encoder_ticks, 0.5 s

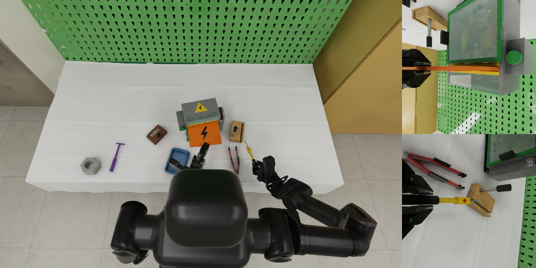R joints 16 -81 36 -123 -66 1 -23, 368 -288 93, 72 26 -64, 34 -94 0, 16. L joints 17 14 -40 -119 87 -19 8, 412 -13 219, 92 -38 0, 0 1 100, 6. Camera -21 12 1269, 43 0 -90, 3 -100 1
2227,1123,2458,647,1296,2054,1786,16,2242,2211,1590,697,3040,1832,2135,6

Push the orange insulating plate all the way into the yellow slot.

2227,1123,2458,647,1296,2054,1786,0,2186,2222,1541,725,3053,1758,2144,0
